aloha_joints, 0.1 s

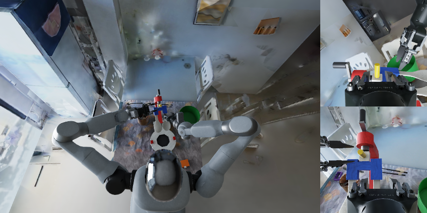R joints 65 62 -115 127 145 19 29, 509 -37 289, 70 35 -62, 32 -93 -17, 53. L joints 119 37 -59 -111 -62 -17 1, 536 41 343, 49 -80 -33, -80 -27 -54, 38. Camera -87 26 1425, 50 -1 -87, 3 -100 2
[2.084, 0.648, -1.023, -1.945, -1.076, -0.302, 0.026, 0.37, 1.131, 1.076, -1.999, 2.211, 2.526, 0.326, 0.510, 0.52]

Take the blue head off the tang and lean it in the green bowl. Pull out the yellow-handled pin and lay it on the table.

[2.086, 0.649, -1.025, -1.942, -1.077, -0.303, 0.026, 0.37, 1.126, 1.074, -1.991, 2.214, 2.521, 0.321, 0.521, 0.53]
